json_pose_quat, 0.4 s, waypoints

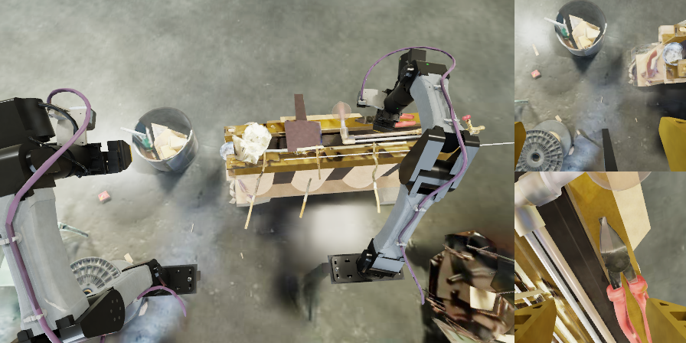R 448 -399 78, 11 4 -99, 93 -36 9, 61. L 272 344 304, 47 -1 -88, 1 -100 2, 93. Camera 19 17 866, 32 -2 -95, -6 -100 0
{"right": {"position": [0.448, -0.399, 0.078], "rotation": [0.013, 0.822, 0.566, 0.057], "gripper": 0.061}, "left": {"position": [0.272, 0.344, 0.304], "rotation": [0.006, 0.970, 0.008, 0.241], "gripper": 0.093}}

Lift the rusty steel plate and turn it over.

{"right": {"position": [0.460, -0.332, 0.103], "rotation": [0.007, 0.908, 0.390, 0.150]}, "left": {"position": [0.271, 0.344, 0.304]}}
